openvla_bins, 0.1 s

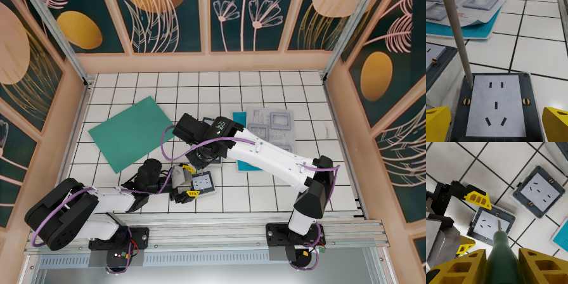R -39 48 800, -21 23 95, 76 -58 30, 26. L -69 146 915, 88 0 47, 24 86 -45, 74. Camera 933, 0 -49 -87

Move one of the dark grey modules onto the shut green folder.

128 128 128 128 128 128 0 128 129 130 126 126 129 204
